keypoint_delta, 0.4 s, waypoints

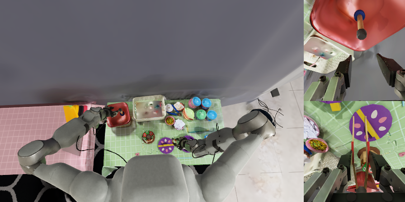R 146 1347 202, -44 86 26, -52 0 -86, 30. L -282 1282 428, 30 83 47, -84 0 53, 41. Camera 1486, -1 93 36, 100 1 0

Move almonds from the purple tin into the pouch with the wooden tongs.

R543509485506501498506501508 L500499501496502501503502496
